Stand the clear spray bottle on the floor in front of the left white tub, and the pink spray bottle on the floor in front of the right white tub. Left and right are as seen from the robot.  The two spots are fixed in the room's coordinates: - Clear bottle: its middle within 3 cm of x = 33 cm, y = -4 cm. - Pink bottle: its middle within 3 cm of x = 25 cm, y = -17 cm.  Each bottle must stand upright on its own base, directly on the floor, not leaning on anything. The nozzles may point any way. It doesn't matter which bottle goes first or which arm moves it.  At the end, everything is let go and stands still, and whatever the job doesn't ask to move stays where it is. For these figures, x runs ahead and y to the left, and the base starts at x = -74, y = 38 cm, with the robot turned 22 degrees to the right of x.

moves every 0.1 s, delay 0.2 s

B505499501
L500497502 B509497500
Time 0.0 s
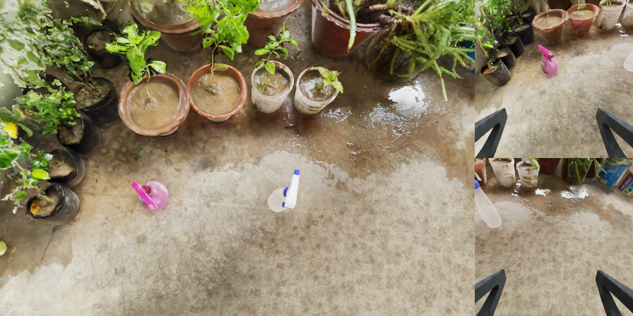C573 R602661205509554584599487498099e607636088 L461657206486551585598518505099e459635089

L500496503 B514495501
L500497502 B518493501
L500498502 B519492500
L500498501 B520492500
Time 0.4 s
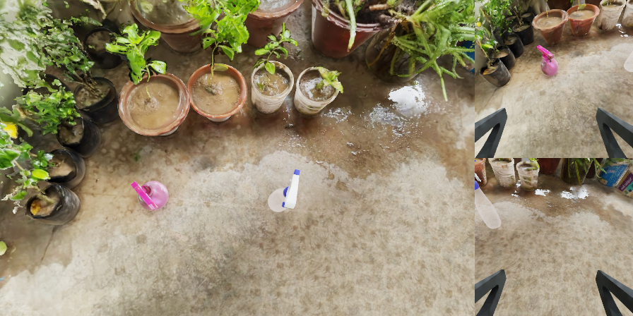C573 R603661207509554584599487498099e608636090 L461657208486551585598518505099e459635090

L500498501 B519492500
L500497502 B519492500
L500497502 B519492500
L500498501 B519492500
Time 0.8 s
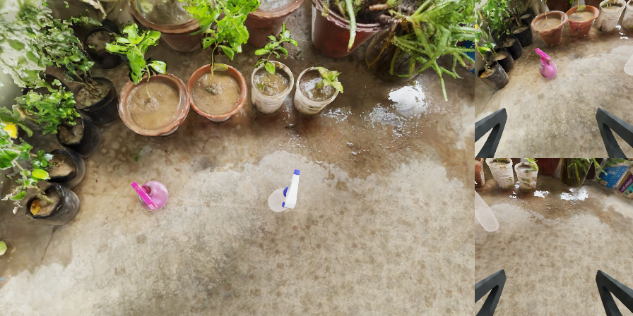C573 R604661212509554584599487498099e610636094 L463657213486551585598518505099e461635095

L500498501 B519492500
L500497502 B519492500
L500497502 B520492500
L500498502 B520492500
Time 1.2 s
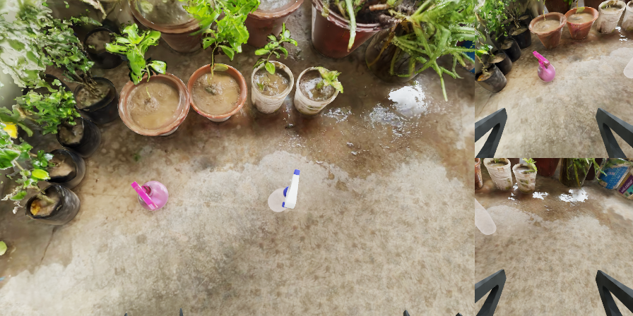C573 R606661217509554584599487498099e611636099 L465657218486551585598518505099e463635099

L500498502 B520492500
L500498501 B519492500
L500498501 B519492500
L500497502 B519492500
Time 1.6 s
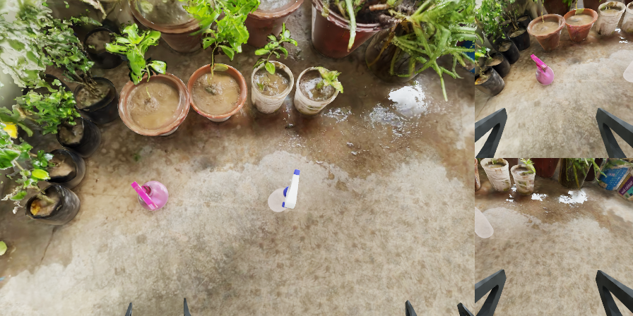C573 R608661221509554584599487498099e613636104 L466657222486551585598518505099e464635104

L500497502 B519492500
L500498501 B519492500
L500498501 B519492500
L500497502 B519492500
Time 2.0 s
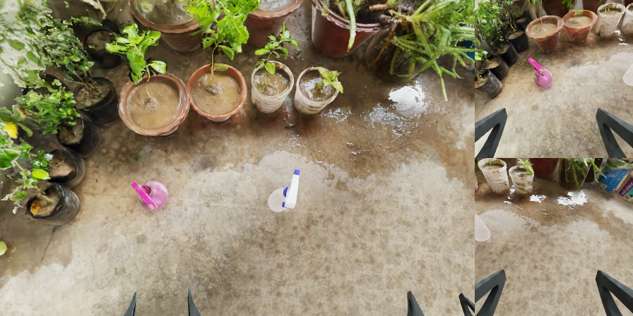C573 R610661226509554584599487498099e615636108 L468657227486551585598518505099e466635109

L500497502 B519492500
L500498502 B520492500
L500498501 B520492500
L500498501 B520492500
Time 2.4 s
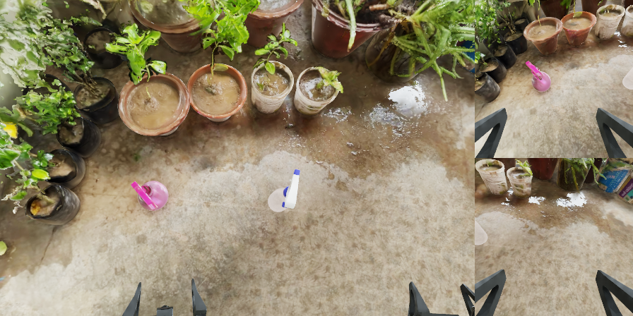C573 R611661230509554584599487498099e617636113 L470657231486551585598518505099e468635113

L500498502 B519492500
L500497502 B519492500
L500498502 B519492500
L500498502 B519492500
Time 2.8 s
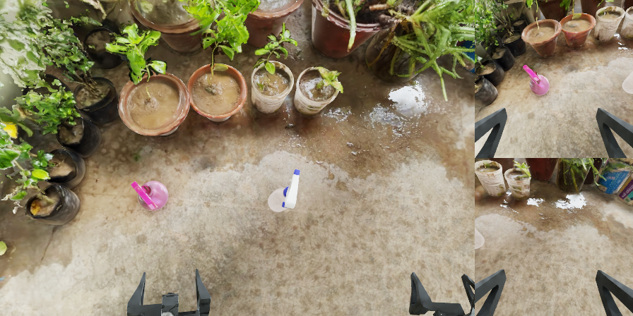C573 R613661235509554584599487498099e618636117 L472657236486551585598518505099e469635118

L500498501 B519492500
L500498501 B519492500
L500498502 B519493500
L500497502 B519493500
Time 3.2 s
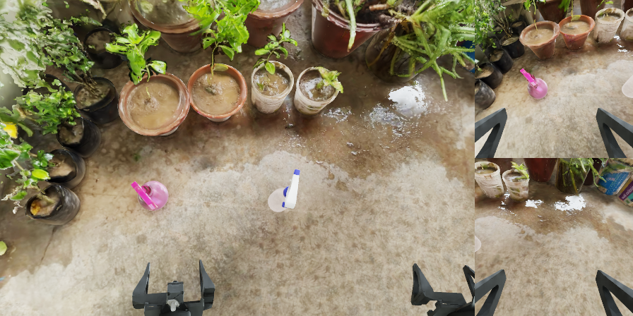C573 R615661239509554584599487498099e620636122 L473657240486551585598518505099e471635122

L500498501 B519492500
L500498501 B520492500
L500497502 B520492500
L500497502 B520492500
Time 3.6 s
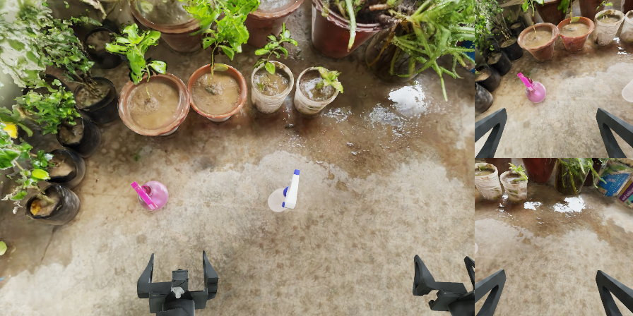C573 R616661244509554584599487498099e622636126 L475657245486551585598518505099e473635127

B519492500
B519492500
B519492500
B519492500
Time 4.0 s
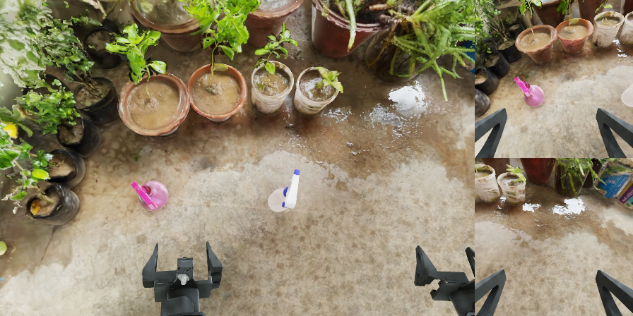C573 R618661249509554584599487498099e623636131 L477657250486551585598518505099e475635132

B519492500
B519492500
B519492500
B519492500
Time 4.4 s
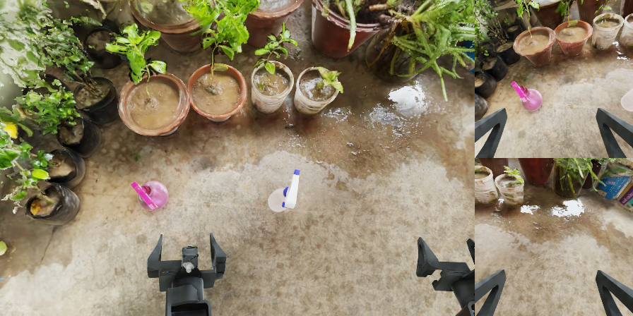C573 R620661253509554584599487498099e625636135 L478657254486551585598518505099e476635136

B519492500
B520492500
B520492500
B520492500
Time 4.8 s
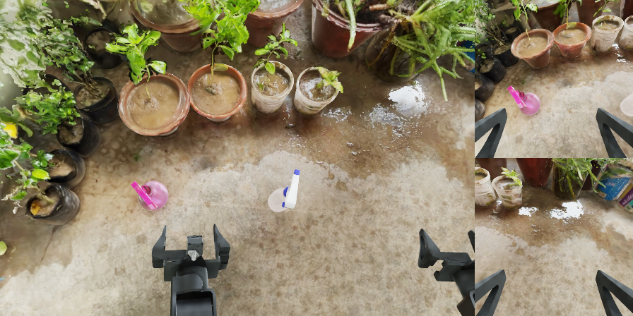C573 R622661258509554584599487498099e627636140 L480657259486551585598518505099e478635141

B519492500
B519492500
B519492500
B519492500
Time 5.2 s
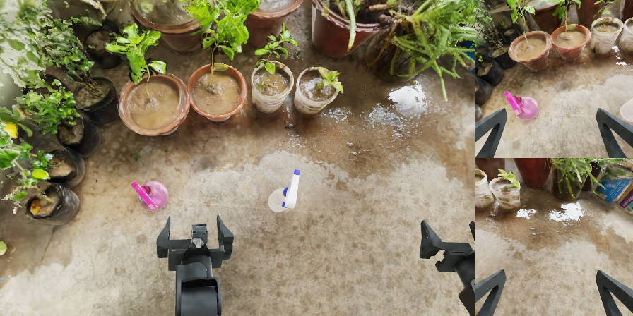C573 R623661262509554584599487498099e629636145 L482657263486551585598518505099e480635145

B519492500
B519492500
B519492500
B519492500
